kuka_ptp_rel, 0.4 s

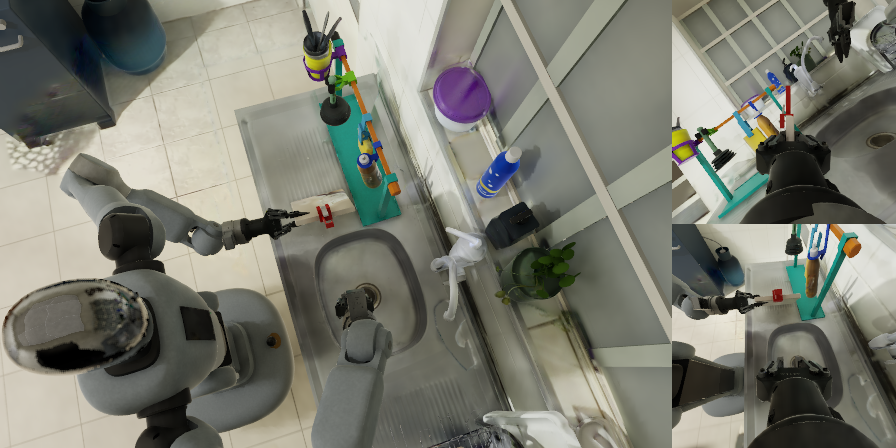R joints -120 -60 76 107 90 -28 -26, 433 -4 211, 7 48 -88, 99 -15 0, 27. L joints 114 -43 -15 -119 12 -9 -45, 385 256 137, 99 -11 9, -3 -80 -59, 17. Camera 347 -166 1444, 8 28 -96, 96 -29 0

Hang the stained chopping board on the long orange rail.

R: PTP_REL {A1 13.31, A2 6.61, A3 -10.74, A4 0.03, A5 -2.65, A6 -0.21, A7 -10.18}
R: GRIP(27.7)
L: PTP_REL {A1 1.18, A2 1.26, A3 -3.75, A4 -4.58, A5 -15.47, A6 -13.79, A7 1.69}
L: GRIP(0.0)
